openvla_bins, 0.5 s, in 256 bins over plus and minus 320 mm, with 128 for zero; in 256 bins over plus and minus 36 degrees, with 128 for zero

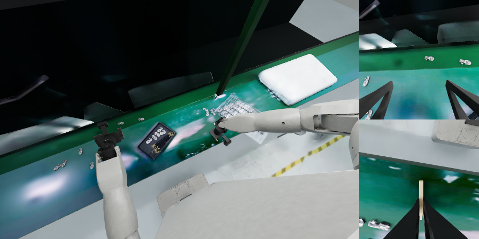R 249 121 912, -3 47 88, -82 49 -29, 6. L -408 78 746, -42 -34 84, 90 -29 32, 89. Base. Head -25 62. Camera 875, 2 -46 -89

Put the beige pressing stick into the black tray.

128 120 118 131 127 129 2 128 128 128 128 128 128 253 128 128 128 128 128
